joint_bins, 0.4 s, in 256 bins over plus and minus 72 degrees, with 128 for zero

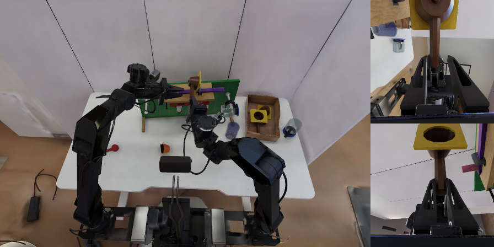R joints 47 111 -52 -66 -34 103, 397 -42 336, 97 22 9, 2 29 -96, 16. L joints -24 120 -105 7 -48 -68, 417 4 352, 22 -94 -26, -1 -27 96, 30. Camera -170 -31 992, 57 2 -82, 3 -100 0

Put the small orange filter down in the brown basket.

128 128 128 128 128 128 0 128 128 128 128 128 127 91
